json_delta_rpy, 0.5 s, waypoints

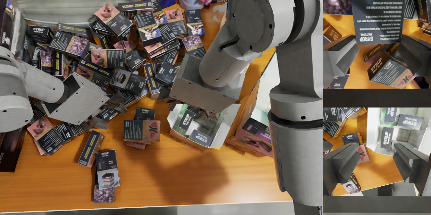R 500 -148 198, 4 7 -100, -35 -93 -8, 47. L 518 25 76, 2 -33 -94, 58 -77 28, 53. Camera 353 -82 728, 28 -3 -96, -2 -100 2

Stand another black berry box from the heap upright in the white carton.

{"right": {"position": {"x": -24.8, "y": 38.3, "z": 40.6}, "rotation": {"roll": 9.1, "pitch": -18.7, "yaw": 25.4}, "grip": 0.66}, "left": {"position": {"x": -2.4, "y": -3.4, "z": 0.5}, "rotation": {"roll": -0.1, "pitch": -0.1, "yaw": -0.5}, "grip": 0.61}}
